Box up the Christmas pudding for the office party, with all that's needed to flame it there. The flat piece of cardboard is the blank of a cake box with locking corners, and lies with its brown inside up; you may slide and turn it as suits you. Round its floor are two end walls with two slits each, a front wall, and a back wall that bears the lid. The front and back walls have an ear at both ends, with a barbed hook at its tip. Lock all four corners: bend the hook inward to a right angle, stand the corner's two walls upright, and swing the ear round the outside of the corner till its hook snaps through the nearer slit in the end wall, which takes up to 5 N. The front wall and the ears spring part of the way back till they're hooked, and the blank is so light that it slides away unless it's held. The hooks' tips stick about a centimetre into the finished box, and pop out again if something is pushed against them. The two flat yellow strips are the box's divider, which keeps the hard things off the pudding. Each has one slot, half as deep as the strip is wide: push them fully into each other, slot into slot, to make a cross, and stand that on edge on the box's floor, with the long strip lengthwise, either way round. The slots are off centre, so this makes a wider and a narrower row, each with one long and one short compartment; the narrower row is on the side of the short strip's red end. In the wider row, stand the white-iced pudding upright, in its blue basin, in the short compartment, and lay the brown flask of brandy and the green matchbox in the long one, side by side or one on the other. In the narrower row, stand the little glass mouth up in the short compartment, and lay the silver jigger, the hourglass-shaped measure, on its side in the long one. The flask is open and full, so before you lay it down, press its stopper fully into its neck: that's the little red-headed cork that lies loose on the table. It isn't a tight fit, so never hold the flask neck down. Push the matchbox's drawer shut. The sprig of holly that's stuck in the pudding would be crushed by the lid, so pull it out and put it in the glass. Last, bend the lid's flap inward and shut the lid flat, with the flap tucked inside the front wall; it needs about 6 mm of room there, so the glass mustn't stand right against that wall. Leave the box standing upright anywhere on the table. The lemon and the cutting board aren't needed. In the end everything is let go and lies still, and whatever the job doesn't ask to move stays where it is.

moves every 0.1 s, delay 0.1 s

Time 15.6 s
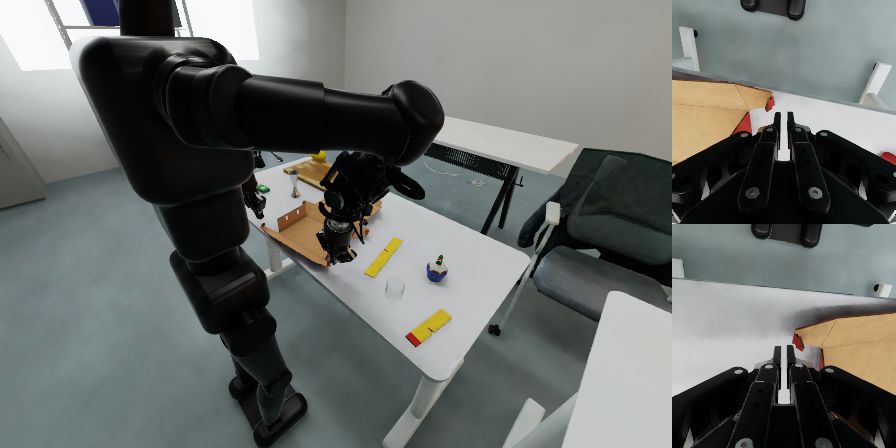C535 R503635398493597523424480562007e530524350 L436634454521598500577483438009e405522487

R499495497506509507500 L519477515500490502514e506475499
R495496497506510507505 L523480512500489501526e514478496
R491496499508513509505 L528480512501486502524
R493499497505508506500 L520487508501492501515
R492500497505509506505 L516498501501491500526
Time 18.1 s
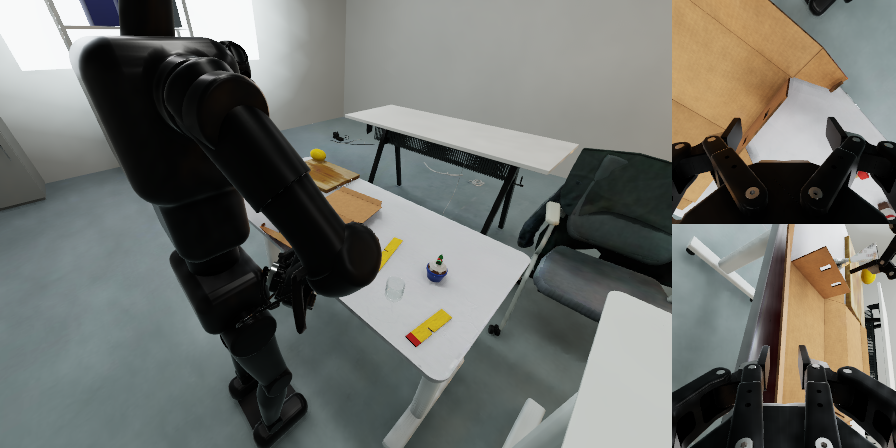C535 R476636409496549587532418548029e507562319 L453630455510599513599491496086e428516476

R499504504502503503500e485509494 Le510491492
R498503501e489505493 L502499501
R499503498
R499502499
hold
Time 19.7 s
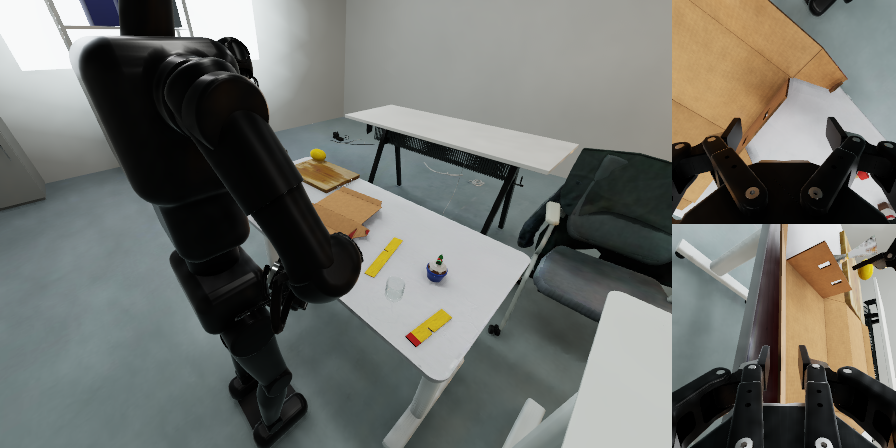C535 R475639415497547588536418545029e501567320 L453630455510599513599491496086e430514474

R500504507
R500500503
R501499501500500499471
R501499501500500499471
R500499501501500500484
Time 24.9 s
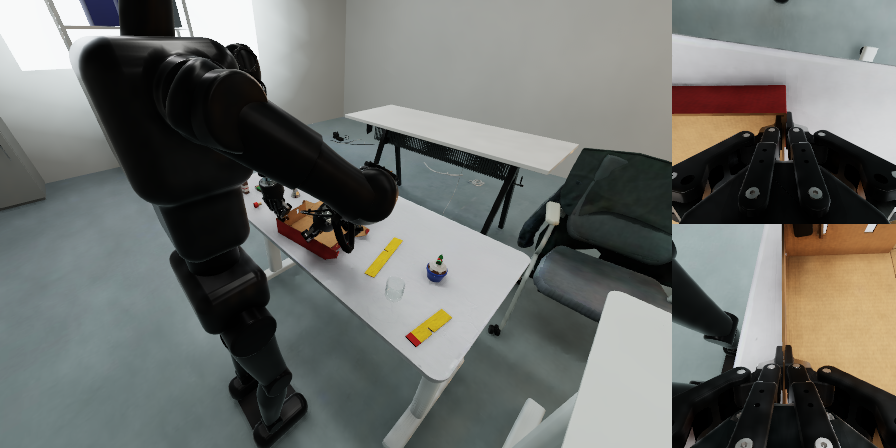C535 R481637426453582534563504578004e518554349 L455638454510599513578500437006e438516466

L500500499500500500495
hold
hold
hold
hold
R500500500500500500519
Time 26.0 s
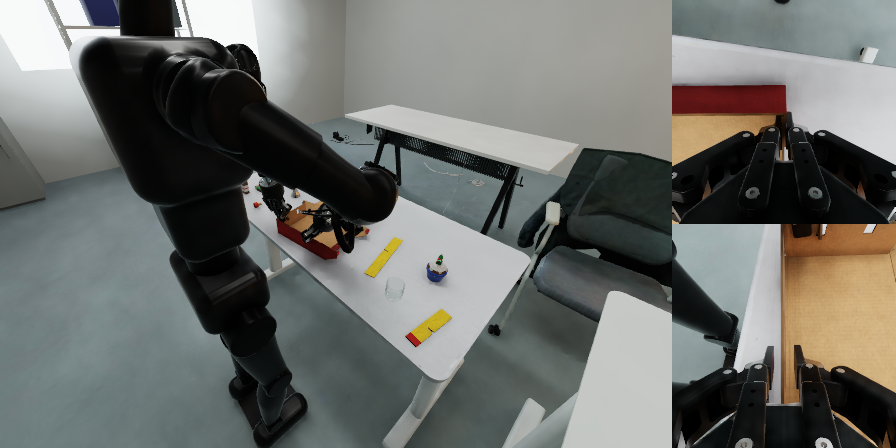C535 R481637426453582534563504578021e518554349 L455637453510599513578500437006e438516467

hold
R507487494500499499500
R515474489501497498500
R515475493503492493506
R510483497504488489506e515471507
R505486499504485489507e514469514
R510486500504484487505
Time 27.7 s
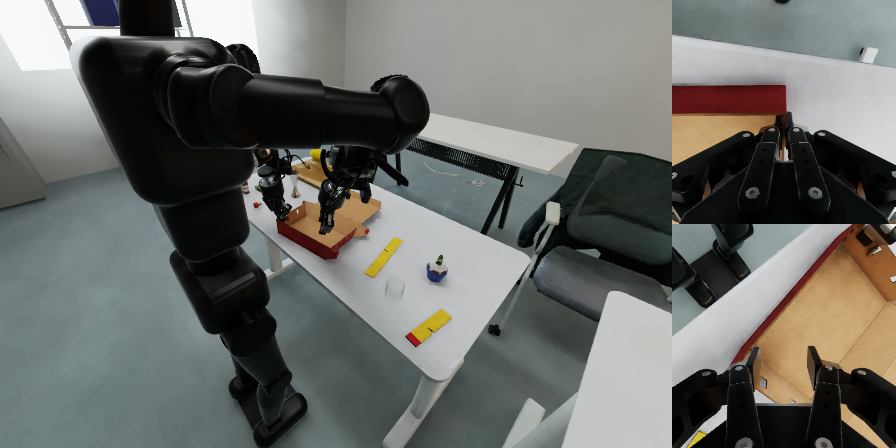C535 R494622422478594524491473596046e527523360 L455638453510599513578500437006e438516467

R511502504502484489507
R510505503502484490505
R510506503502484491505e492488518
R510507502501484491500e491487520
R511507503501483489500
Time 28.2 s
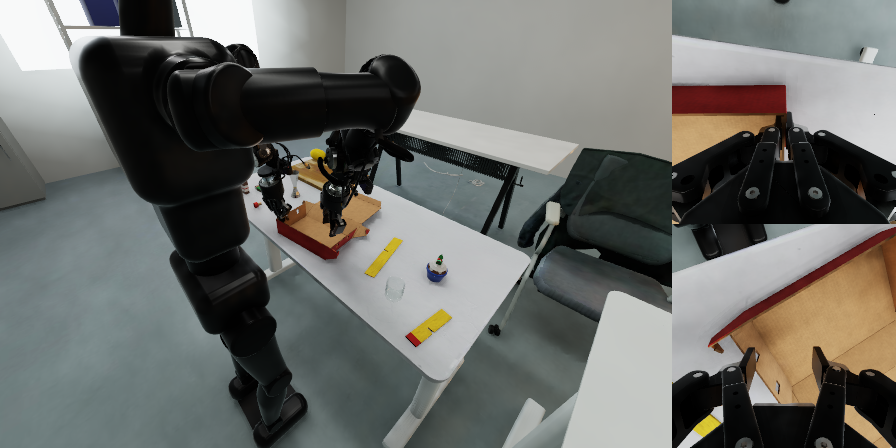C535 R499624423487596524461473588054e525518366 L455638453510599513578500437006e438516467

R510509503501483490500
R509509502500483491500
R510509502500484491500
R509507502500484491500
R508506501499484491500
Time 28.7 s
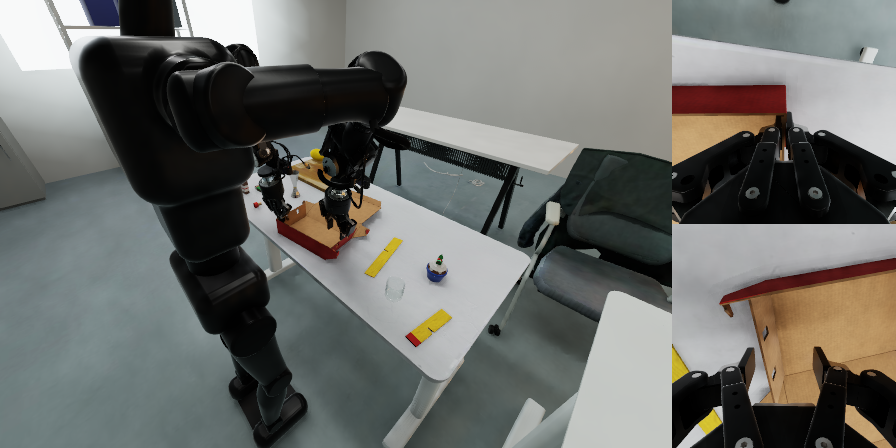C535 R505629424499597523430483569055e521517374 L455638453510599513578500437006e438516467

R505511502499491495500
R501516501
R497517501
R494514503
R490506507
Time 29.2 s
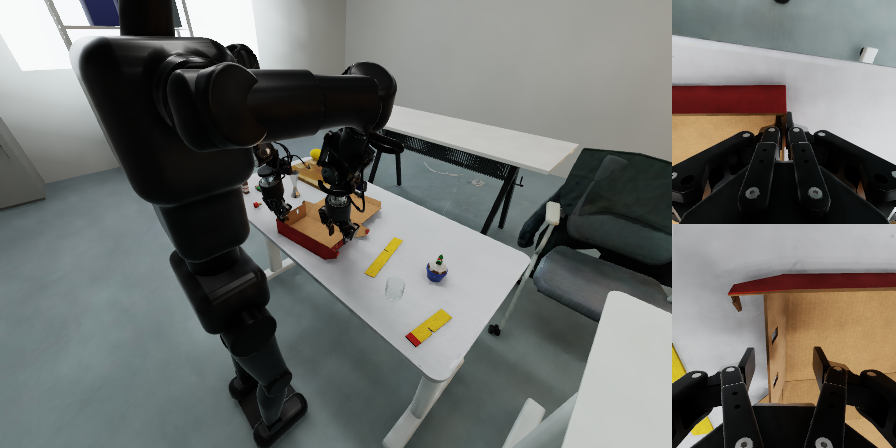C535 R507635425503598522422488561055e519520377 L455638453510599513578500437006e438516467

R487501510
R488498511
R489498510
R489498510
R490498509e498504502
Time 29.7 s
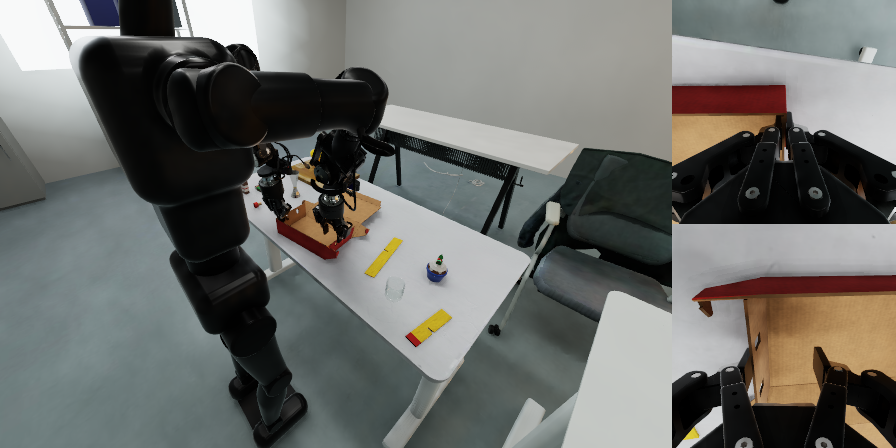C535 R502636428503598521422489561056e516522380 L455638454510599513578501437006e438516467

R493498506e500503500
R496499503
R502493498
R506486493
R508483485501500500514
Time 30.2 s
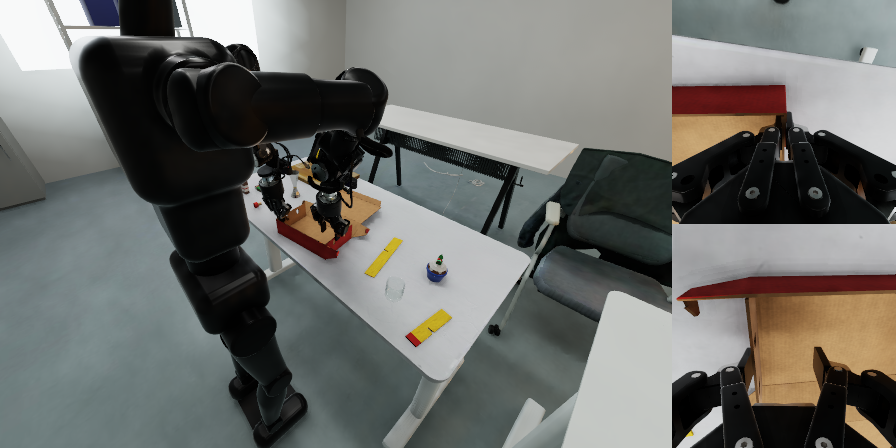C535 R500635430503598522422489561056e516523380 L455638453510599513578500437006e438516467

R507484480501500500514
R504490483499508501513
R502496490498515501505
R499500493499517501506
R497501492499517501500e497497505
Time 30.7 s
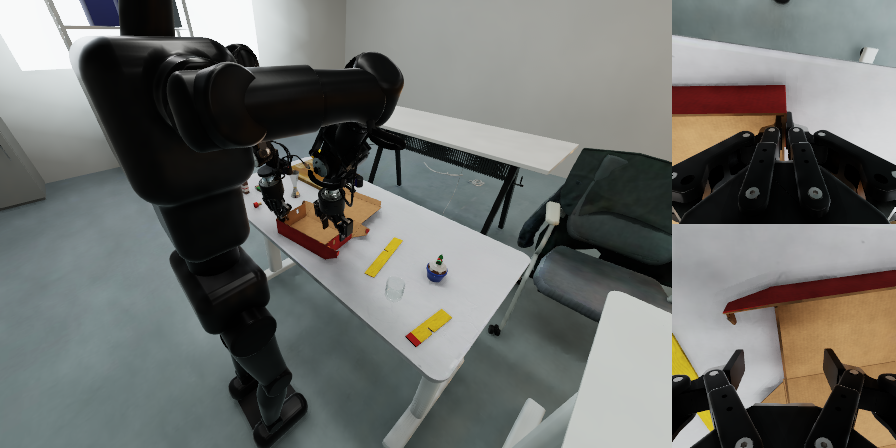C535 R503629423505598521431488572073e520517375 L455638453510599513578500437006e438516467

R497502491498517501507e495496507
R498501494498515501505
R498501496499509501500
R498501495499509501500
R498501493498514501500e497497505
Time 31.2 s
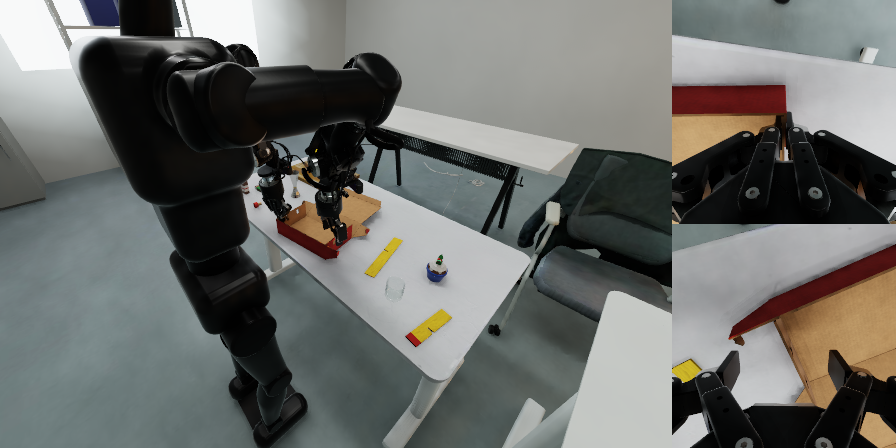C535 R503630420508598517451489586080e520517376 L455638453510599513578500437006e438516467

R498501495499510501500e495495507
R499500497499509500507
R499501494499514501507
R497501495499509501505
R498501497e497497504
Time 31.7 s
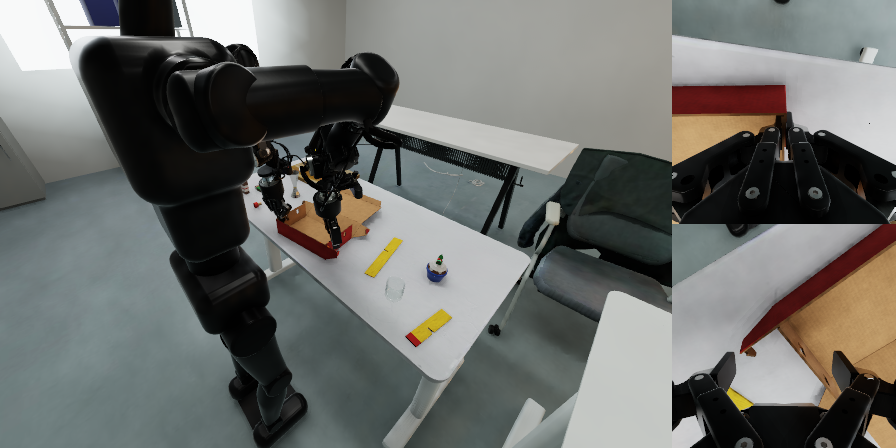C535 R503630417510599513472490596086e519517377 L455638453510599513578500437006e438516467

Re497496504
hold
hold
hold
hold
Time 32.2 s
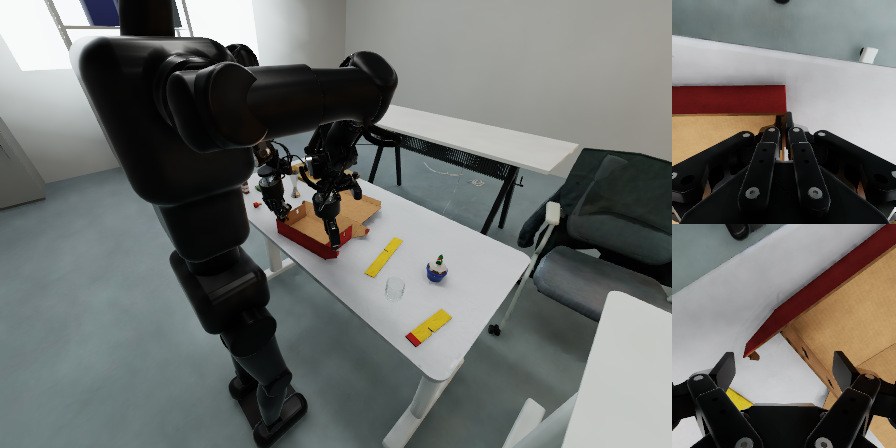C535 R502631416510599512474491596086e518517378 L455638453510599513578500437006e438516467

hold
R501510502500499500500
R502518504
R500515501500498500500
R499512500
R500513500
R499513499
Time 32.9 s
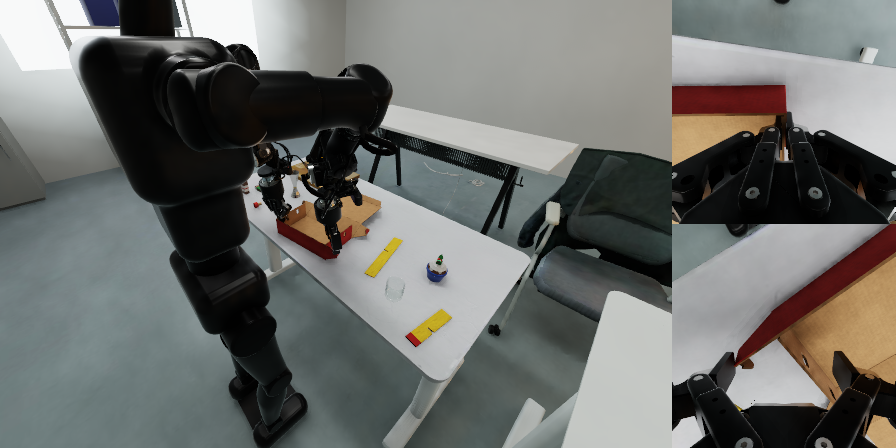C535 R503637417510599512472491596086e517521379 L455638453510599513578500437006e438516467

R499509499
R497503500499492500489
R496499502498485498489
R496497504498482497479
R495497505499481498485
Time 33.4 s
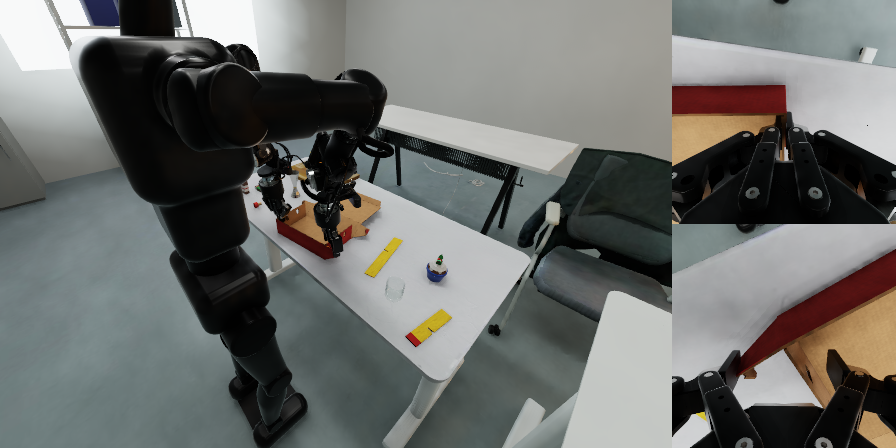C535 R502639417510599511459494591075e515523381 L455638454510599513578501437006e438516467

R495497504499481498476
R496497503499482498483
R496498502498482498476
R498498501498481498484
R499498501499484498479e500499500
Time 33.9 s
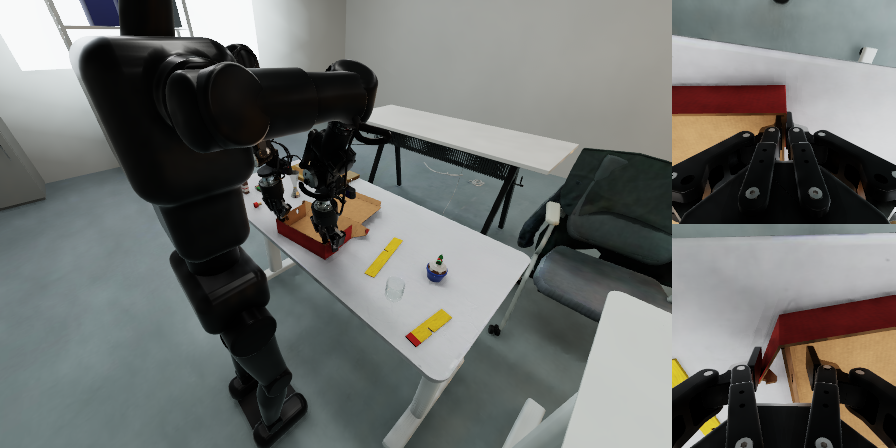C535 R500638418510599512431498572039e512519385 L455638453510599513578500437006e438516467

R500498501499488499487e503501497
R498500498499494500470
R499500499500499500476
R499500500500500500489
R499500500500500500495
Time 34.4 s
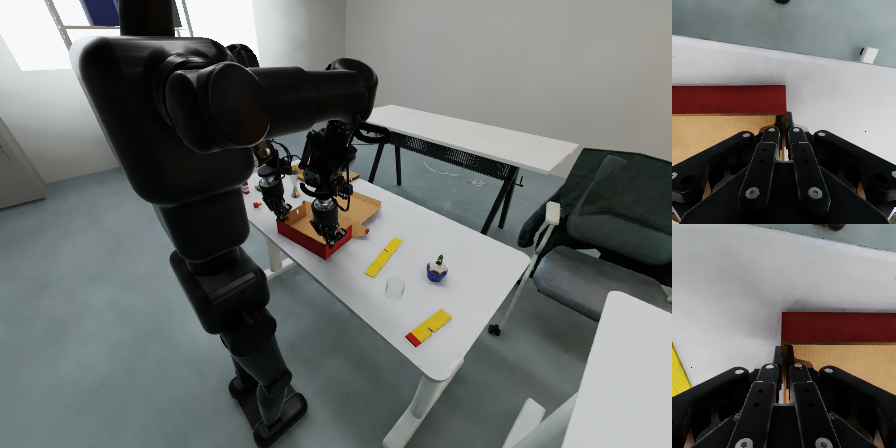C535 R501638419510599513421500561006e512519385 L455638453510599512578500437006e438516467

R499501499500500501495
R498501499500500501495
hold
hold
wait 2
R499500500500500500519 L500500500500500500519
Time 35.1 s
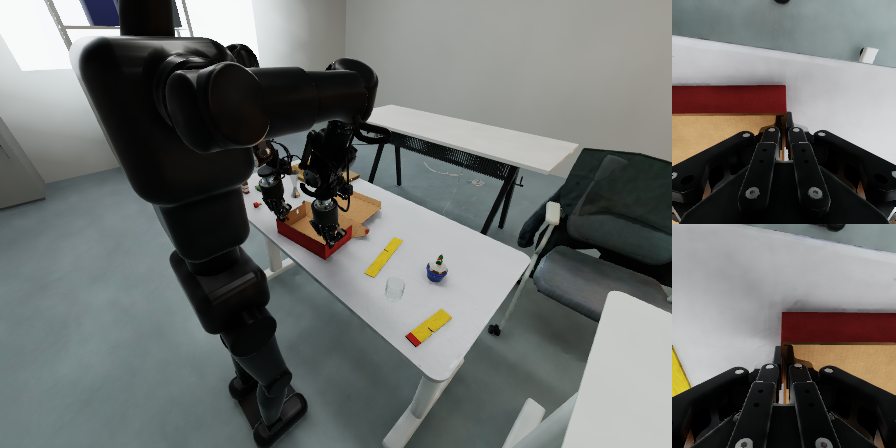C535 R500638419510599513421500561006e512519385 L455638453510599513578500437006e438516467

R500500500500500500519 L500500500500500500519
R500500500500500500514 L500500500500500500514
hold
hold
hold
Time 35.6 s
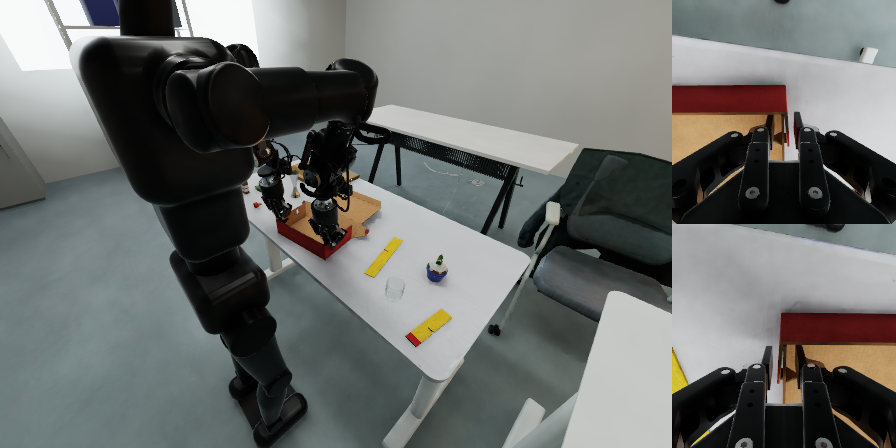C535 R500638419509599513421500561023e512519385 L455638453510599513578500437023e438516467

hold
R500490499 L499490499
R499480498 L498480498
R500474499 L499475499
R501474500 L500475500e490481509
R500473503503503503500 L507471510498501493494e479477519
R500471506506506506500 L513468520495501488494
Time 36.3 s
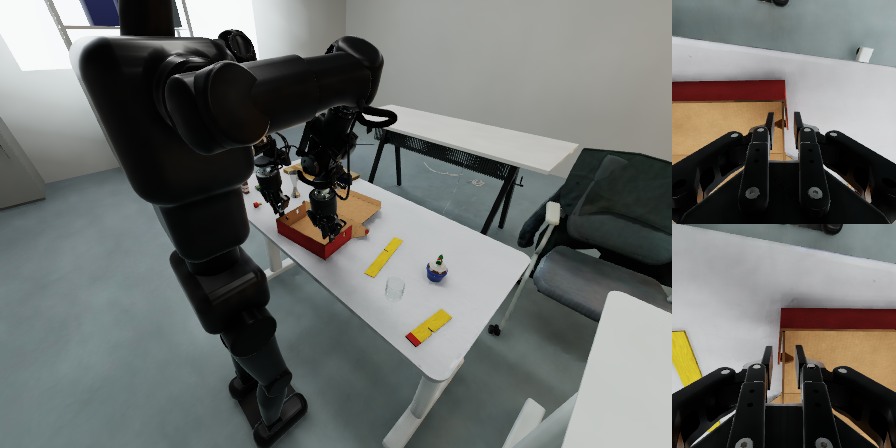C535 R499628418508599513421499562023e513511383 L455627452512599512577499436022e435508469

R499480511507507507491 L516479529495500489490
R497489515506507507491 L519492533497500491493
R495493515506507507494 L519499535498500492495
R499496510504505504500 L511500522498500495500
R498499513504505504494 L511503522498500496500
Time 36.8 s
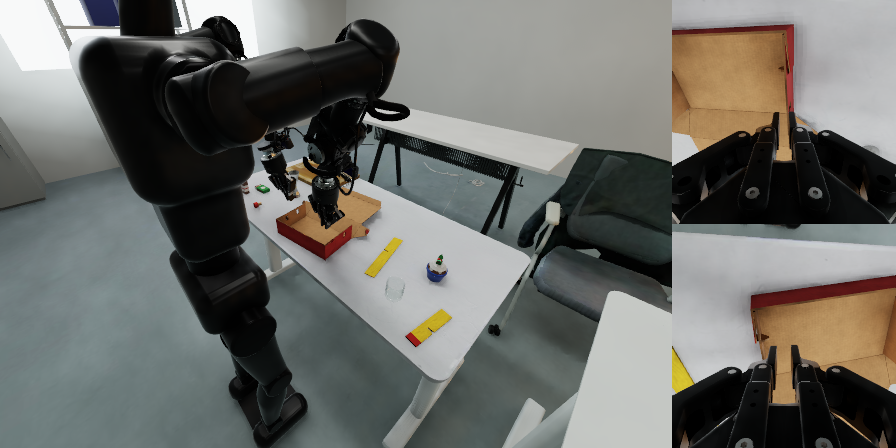C535 R497620423498597523430483569015e518507377 L463621466528596505573481435011e424502477

R494501521506506506494 L516506526497501495500
R493502523506507507500 L518507534498500494500
R496502514503505505500 L510505522499500496500
R495504515504505505500 L510507521499500496494
R493506522506506506500 L515510525498501495494
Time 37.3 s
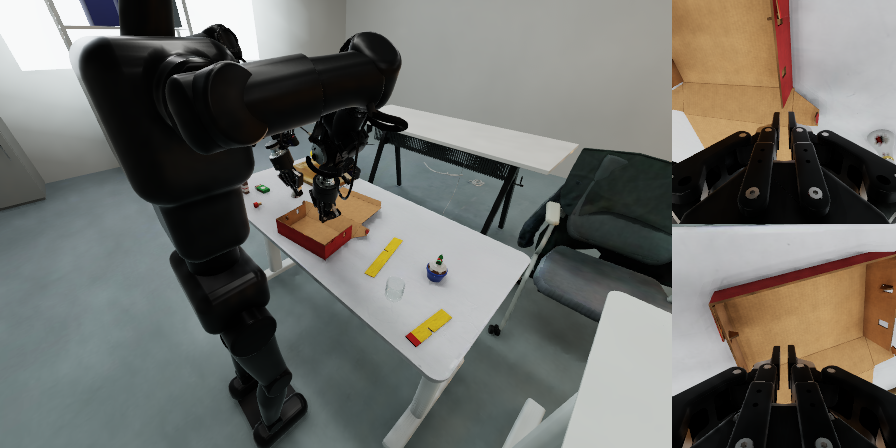C535 R494620432491595531439470574009e519511377 L471623477537593500570472434009e421506480

R491508524506507507500 L517512532498500494500
R494505515503504505500 L509509520499500496500
R495507513504504505491 L508512518498500496496
R494510519506506506491e502525496 L514516521497502494500
R492514520505507507500e500530496 L515520528497501493500
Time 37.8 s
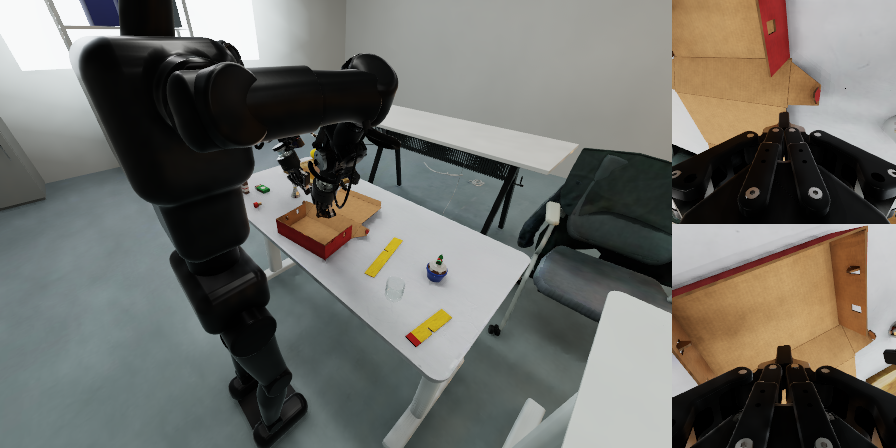C535 R491623441485591540449459575002e519517377 L477627487545589496566464434000e420514482

R495510511503505505500 L509514516498501496500
R495513510505506506500 L504521510498501495500
R496516513507508508500 L506527507497502493500
R496516508505507507500 L500528506498501496500
R498517503503504504500 L500515500
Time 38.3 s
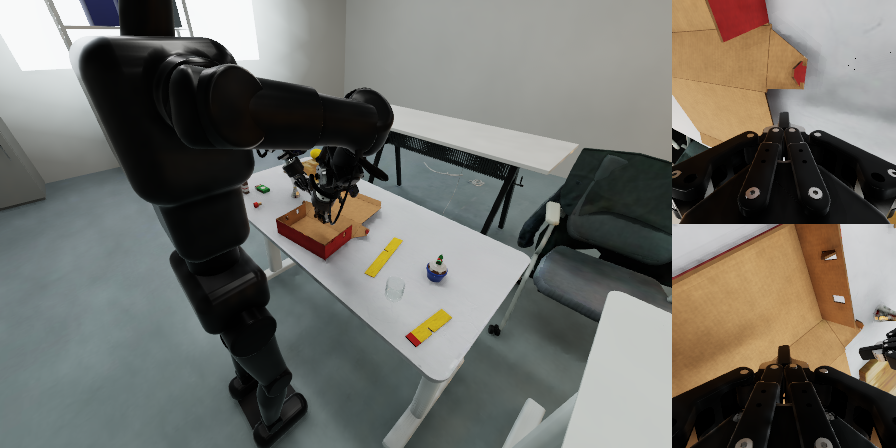C535 R488630449480583551465445576000e518531375 L483638497555583491559453434000e419533479

R499519502502502502500 L500504499
R499519500501501502500
R499513499e497517494
R501511499e498515494
R501510499
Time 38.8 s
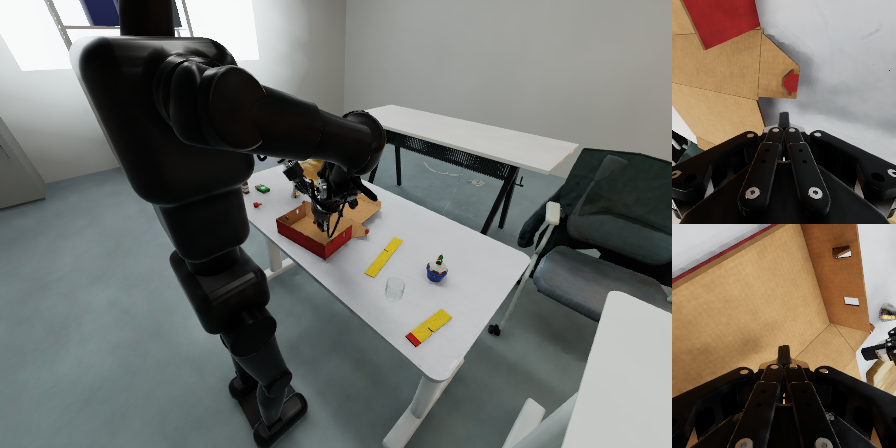C535 R487636451478581555468441574000e516539374 L483640497556582491559453434000e419538477

R501509499 Le495502502
R499507500 Le495502502
R501508500 L498501502
R500508500
R500506500
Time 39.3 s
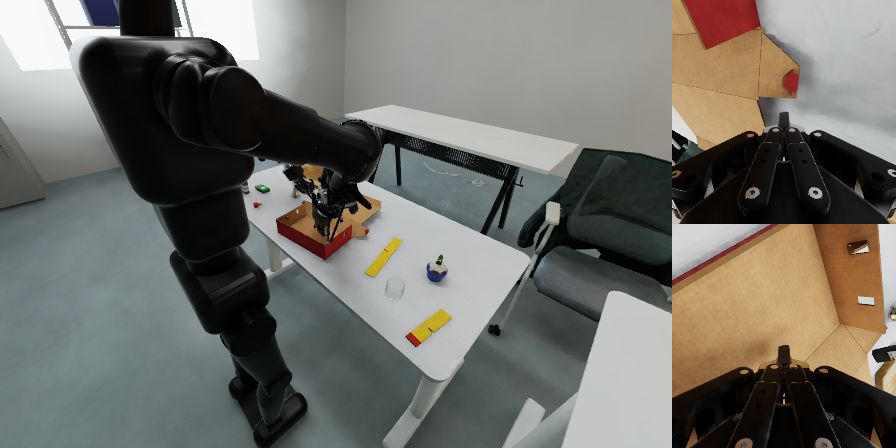C535 R487641450478581555470441575000e515543373 L483640497556582491559453434000e418538478

R500503500e499506496
Re500505496
R502501499
R502501499
hold
